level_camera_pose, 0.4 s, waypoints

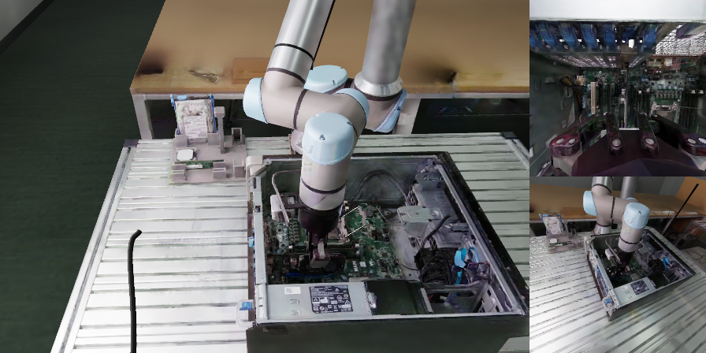R 100 680 529, 0 100 1, -6 -1 100, 36. Camera 764, 0 66 75, 100 0 0
R525670382500600501494499600036

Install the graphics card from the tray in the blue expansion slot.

R525641382500600501494499600036
